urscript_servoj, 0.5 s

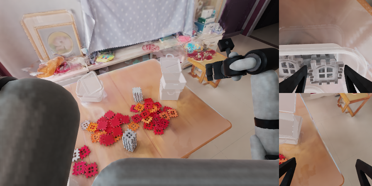R joints -3 23 10 -139 35 89 19, 546 -271 318, 73 -13 -68, 2 -98 21, 89. L joints -19 99 -86 -108 -40 2 -11, 101 413 41, -1 -1 -100, -92 40 1, 56. Torso joints 700. Base. Camera 63 61 681, 69 1 -72, 2 -100 0
servoj([-0.0539, 0.4026, 0.1800, -2.4217, 0.6166, 1.5572, 0.3395]) # right
rq_move(2) # right
servoj([-0.3326, 1.7358, -1.5052, -1.8875, -0.6982, 0.0416, -0.1836]) # left
rq_move(96) # left
set_torso([0.700])
set_base([0.000, 0.000, 0.0000])

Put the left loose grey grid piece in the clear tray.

servoj([-0.3324, 1.7356, -1.4965, -1.8814, -0.6907, 0.0370, -0.1835]) # left
rq_move(86) # left
set_base([0.000, 0.000, 0.0001])
